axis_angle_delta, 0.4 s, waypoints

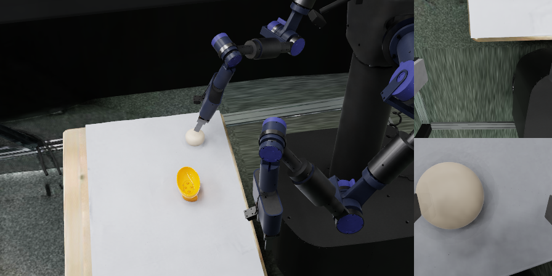R 490 -163 77, 34 -15 -93, -34 -94 3, 90. L 412 478 224, -1 0 -100, -1 -100 0, 90. Camera 740 1512 1598, -12 -71 -69, -99 16 0

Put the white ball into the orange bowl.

right position: 0.0 3.3 0.4; rotation: 0.19 -0.98 0.02 3.0
